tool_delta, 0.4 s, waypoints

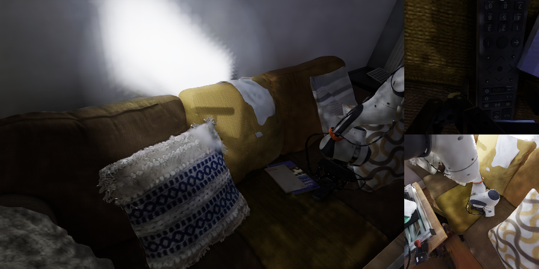R 674 852 840, -9 99 -9, -66 1 75, 68. Camera 999, 4 56 82, 100 -8 0

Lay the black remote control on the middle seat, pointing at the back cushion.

R498499499500500498501
